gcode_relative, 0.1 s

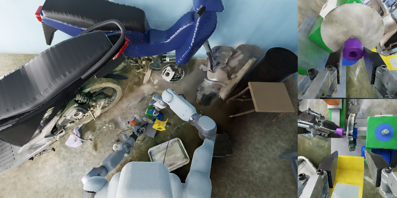R 557 -41 246, -12 33 -94, 94 -27 -21, 41. L 511 17 116, 78 -59 -23, -23 -60 77, 29. Camera 58 -6 1557, 44 0 -90, 2 -100 1

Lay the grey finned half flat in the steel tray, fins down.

T1 G91 G1 X0.0 Y0.0 Z0.0 A0.0 B0.0 C0.0 S40.0
T2 G91 G1 X-2.3 Y0.8 Z-0.2 A0.0 B0.0 C0.0 S17.4
